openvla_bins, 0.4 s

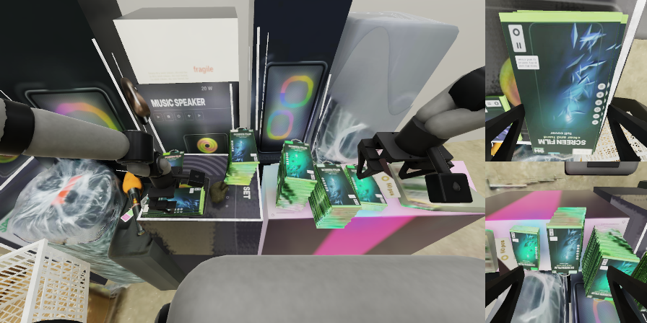R 296 27 392, 0 62 78, -100 0 0, 89. L -215 113 571, -1 68 73, 7 73 -68, 89. Base. Camera 520, 0 -70 -72

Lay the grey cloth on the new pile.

128 128 128 128 128 128 252 134 99 106 132 148 153 255 128 128 128
